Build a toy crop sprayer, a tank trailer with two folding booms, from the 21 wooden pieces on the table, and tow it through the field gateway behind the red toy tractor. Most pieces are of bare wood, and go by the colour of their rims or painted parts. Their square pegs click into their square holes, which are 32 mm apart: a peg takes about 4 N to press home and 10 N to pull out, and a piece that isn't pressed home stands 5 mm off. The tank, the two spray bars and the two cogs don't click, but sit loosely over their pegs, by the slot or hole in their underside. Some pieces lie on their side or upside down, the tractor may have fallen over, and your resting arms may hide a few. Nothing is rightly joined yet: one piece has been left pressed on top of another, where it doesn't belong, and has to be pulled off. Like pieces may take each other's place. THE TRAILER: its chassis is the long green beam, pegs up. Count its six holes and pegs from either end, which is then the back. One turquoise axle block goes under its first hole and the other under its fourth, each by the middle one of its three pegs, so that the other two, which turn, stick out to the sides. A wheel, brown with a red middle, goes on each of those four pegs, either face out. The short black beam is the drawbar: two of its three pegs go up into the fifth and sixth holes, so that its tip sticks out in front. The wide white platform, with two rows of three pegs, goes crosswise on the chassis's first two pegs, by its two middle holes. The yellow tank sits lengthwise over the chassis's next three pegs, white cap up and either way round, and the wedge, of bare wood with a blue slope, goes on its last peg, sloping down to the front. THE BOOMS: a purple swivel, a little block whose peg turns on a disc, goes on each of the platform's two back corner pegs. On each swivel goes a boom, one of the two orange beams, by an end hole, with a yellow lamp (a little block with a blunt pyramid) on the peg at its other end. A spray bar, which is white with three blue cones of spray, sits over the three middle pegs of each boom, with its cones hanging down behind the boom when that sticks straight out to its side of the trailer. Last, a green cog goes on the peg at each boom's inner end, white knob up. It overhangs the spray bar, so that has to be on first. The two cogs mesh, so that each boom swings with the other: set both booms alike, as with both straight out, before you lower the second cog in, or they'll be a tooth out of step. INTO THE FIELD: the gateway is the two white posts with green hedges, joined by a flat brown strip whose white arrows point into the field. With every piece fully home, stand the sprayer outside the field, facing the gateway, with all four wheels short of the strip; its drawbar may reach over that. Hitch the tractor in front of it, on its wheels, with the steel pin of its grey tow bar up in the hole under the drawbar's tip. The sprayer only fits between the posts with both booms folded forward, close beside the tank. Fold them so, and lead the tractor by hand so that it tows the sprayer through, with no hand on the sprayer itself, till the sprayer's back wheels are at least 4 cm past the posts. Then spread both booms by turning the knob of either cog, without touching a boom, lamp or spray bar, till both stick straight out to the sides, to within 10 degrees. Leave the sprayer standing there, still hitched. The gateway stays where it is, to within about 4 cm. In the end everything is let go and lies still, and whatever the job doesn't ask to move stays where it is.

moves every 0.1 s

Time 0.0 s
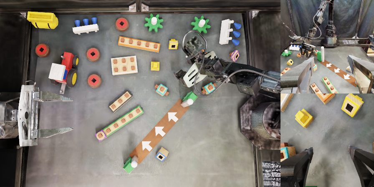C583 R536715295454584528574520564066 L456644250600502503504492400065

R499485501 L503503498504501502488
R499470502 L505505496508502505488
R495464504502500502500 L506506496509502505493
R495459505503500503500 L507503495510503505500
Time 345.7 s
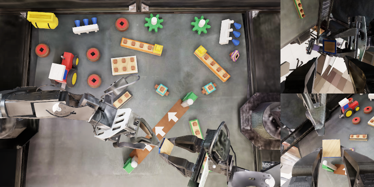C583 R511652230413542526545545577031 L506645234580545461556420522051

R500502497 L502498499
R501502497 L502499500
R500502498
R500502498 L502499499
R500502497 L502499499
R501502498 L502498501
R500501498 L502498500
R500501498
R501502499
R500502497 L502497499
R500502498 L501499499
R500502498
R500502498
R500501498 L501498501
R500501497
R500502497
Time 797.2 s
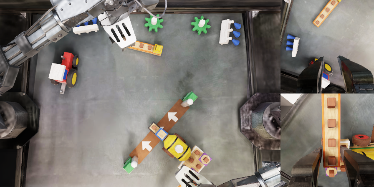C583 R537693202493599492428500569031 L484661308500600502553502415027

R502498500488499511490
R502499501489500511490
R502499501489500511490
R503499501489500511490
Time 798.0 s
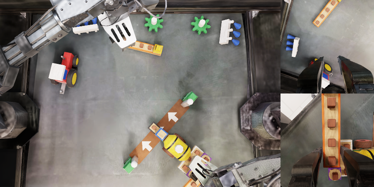C583 R541692202475593474428500569031 L484661308500600502553502415027

R517501499
R517501500
R514502500
R512502499
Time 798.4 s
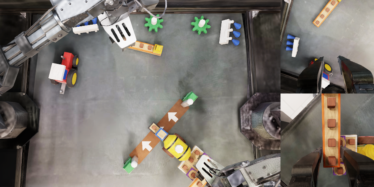C583 R545692202475593473427500569031 L484661308500600502553502415027

R511502500
R512502500
R513503501
R512502500
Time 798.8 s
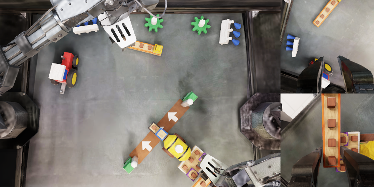C583 R548692203474593473428500569031 L484661308500600502553502415027

R508503500
R506503499
R505504500
R505503499
R504503500
R504502499
R504503499
R504503500
R504503500
R504503500
R504504499
R504503499
R505504499
R504503499
R504503499
R504503499
R503502499
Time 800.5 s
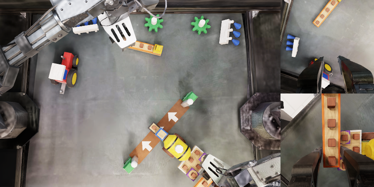C583 R549692203475593473427500569031 L484661308500600502553502415027

R503502499
R503502499
R502502499
R503503500
R503502500
R502502500
R503503500
R502502500
R502502500
R503502499
R502502499
R503502500
R502501499
R502502500
R502501499
R502502500
R502502500
R502502500
R502502500
R502502499
R502502500
R492503499500499500490
R484503498500498500490
R484502498
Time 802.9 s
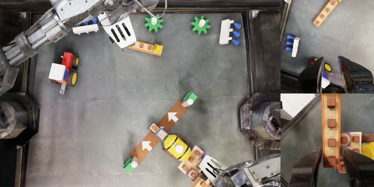C583 R548693202476593473426500567031 L484661308500600502553502415027

R482500498500500500490
R483501497
R484501498500499499490
R486501499
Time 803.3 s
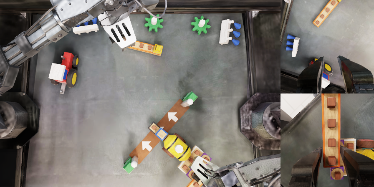C583 R543694202476593473425500567031 L484661308500600502553502415027

R489501499500499499490
R489500499
R489501498499499500490
R490502499
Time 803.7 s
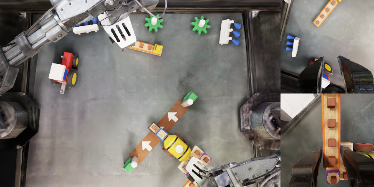C583 R539694201477594473424500566031 L484661308500600502553502415027

R490500499
R493500499
R495499499
R496499499
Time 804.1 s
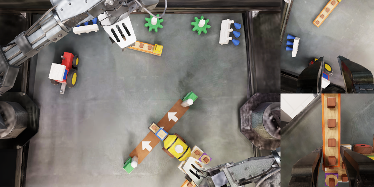C583 R538695201477594473424501565031 L484661308500600502553502415027

R496498499
R496498499
R497499499
R498499500
R497499500
R497499500
R497500500
R497499500
R497499500
R497499500
R497499500
R498499500
R497499500
R498499500
R497499499
R496499500
R497499500
R498500501500500501490
R499502500
R499502501
R501504501
R501504501
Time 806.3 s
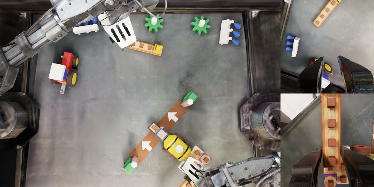C583 R537695201476593473425500566031 L484661308500600502553502415027

R501506501
R501506501
R501504500
R503505500
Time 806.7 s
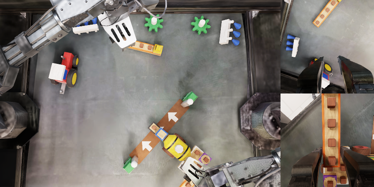C583 R536695201475593472424499566031 L484661308500600502553502415027

R502505500
R502504501
R502505501
R502505501
R503504501
R502504501
R503504501
R502504501
R503505502
R502505501
R501499501
R499493500499500501490
R499494499
R498494500
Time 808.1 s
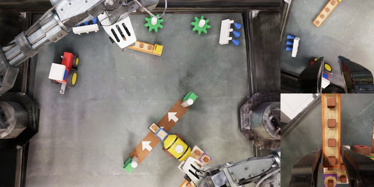C583 R537695201476593473424500565031 L484661308500600502553502415027

R500497500499500500490
R502497501
R503498501
R502500502500500499490
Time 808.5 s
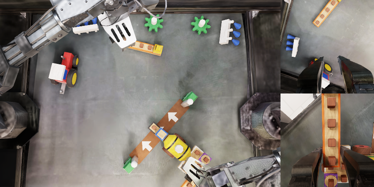C583 R537694201476593472424500565031 L484661308500600502553502415027

R502503501
R501505501
R500507502
R500508502
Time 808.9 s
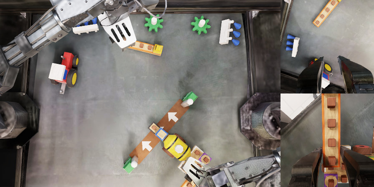C583 R537695201476593472424500565031 L484661308500600502553502415027

R502507501
R502506501
R501504501
R502505502
R501504501
R501505501
R502504502
R502504501
R501503501
R502504501
R502504501
R502504502
R502504501
R502504501
R502504501
R502506502
R502508501501500498490
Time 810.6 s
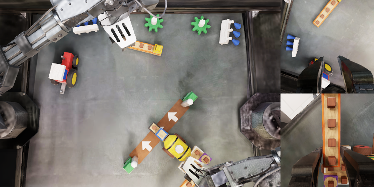C583 R537696201476593472424500565031 L484661308500600502553502415027

R501508501
R501506501
R501504501
R502504501
R504509503502498498490
R505514507503499497490
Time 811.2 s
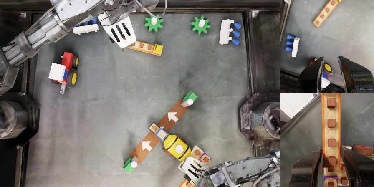C583 R537697201477593473424500565031 L484661308500600502553502415027

R509519509504498496490
R511522510505498495490
R510520509505499495490
R510519508504499495490
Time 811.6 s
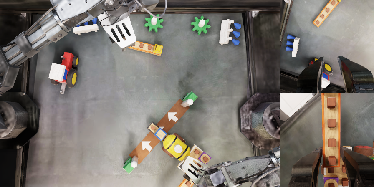C583 R537698202476594474423499564031 L484661308500600502553502415027

R511518508504499495490
R510518508503499494490
R511519508504499494490
R505507502501500497490
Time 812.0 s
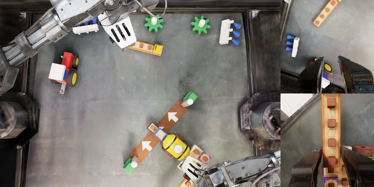C583 R537698202476593474423499564031 L484661308500600502553502415027

R500496497497502500490
R501498497
hold
hold
